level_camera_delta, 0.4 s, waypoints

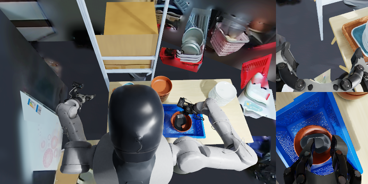R 354 1086 389, -48 85 21, 45 4 89, 36. L -362 993 489, 20 58 79, 97 1 -25, 121. Camera 1246, 1 89 45, 100 -2 0

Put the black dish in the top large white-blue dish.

R511506486503462487501
